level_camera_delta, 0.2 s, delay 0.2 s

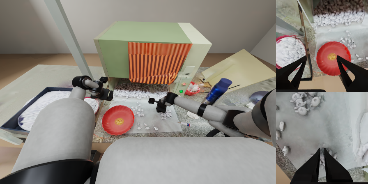R 166 653 415, -19 98 8, 33 -1 94, 11. L -222 481 417, 7 90 42, 99 0 -17, 89. Base. Camera 699, 0 72 70, 100 0 0

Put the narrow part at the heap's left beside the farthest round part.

R481495461501497499493 L500500500500500500501 B500500500
